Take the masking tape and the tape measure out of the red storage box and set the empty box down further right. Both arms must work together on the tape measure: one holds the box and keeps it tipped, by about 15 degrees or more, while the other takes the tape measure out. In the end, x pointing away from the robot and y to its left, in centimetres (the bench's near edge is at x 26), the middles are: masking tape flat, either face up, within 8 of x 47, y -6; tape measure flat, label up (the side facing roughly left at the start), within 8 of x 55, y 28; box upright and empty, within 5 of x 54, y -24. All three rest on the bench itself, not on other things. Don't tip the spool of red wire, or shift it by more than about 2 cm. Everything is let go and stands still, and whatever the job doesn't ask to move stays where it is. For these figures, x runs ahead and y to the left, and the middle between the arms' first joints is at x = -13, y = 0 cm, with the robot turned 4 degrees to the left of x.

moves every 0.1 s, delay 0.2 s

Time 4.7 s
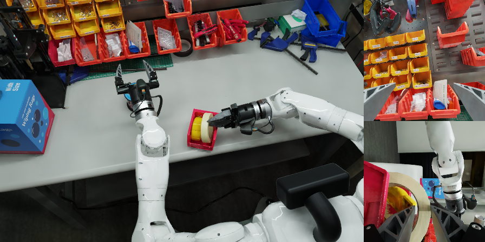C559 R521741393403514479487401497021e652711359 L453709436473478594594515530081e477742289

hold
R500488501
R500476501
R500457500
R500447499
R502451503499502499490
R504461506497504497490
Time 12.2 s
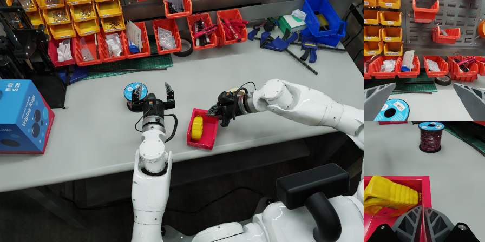C559 R522754409424563517522500598002e648707363 L473720420497510599600497504081e474741272

R501490500 L516506486494506495500
R498485500502500499498 L515507486494505495494
R496478501503500499498 L523511481491508493494
R494479501503499500498 L516507486494506496500
R490481506502499496498 L514506486494505496490
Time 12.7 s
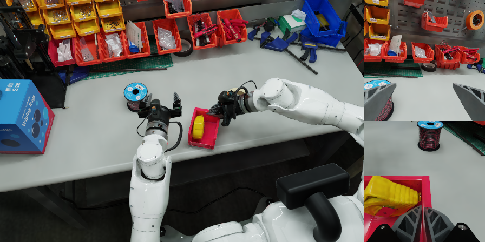C559 R523752410427566519523497597002e647704364 L483726412510523597599486493078e473740268

R489485511500499492498 L520511482492507494491
R489484511501499494498e479475512 L516507486494506495495e488486490
R490487512500500494498e478471510 L512506489495504496490e485482490
R491490513500500492498 L511508489494504497491
R490489513500499493498 L513508489495505497495
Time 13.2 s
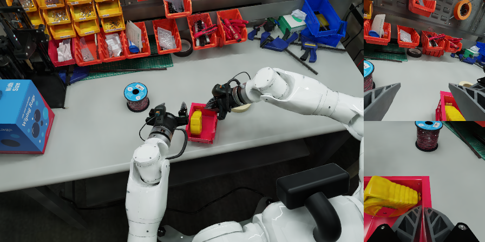C559 R520748413434573519521494598002e640697368 L492730405523532592596475485065e471737264

R492490508500499495498 L508504493497503498500e490486494
R493491508500500496498e482475503 L507503494498502498500e488483493
R493492508500500496498e482472502 L506505494497502499500
R494491510501499495498 L506506494497502499500
R494491509501500496498 L506504495498502499500e492487496
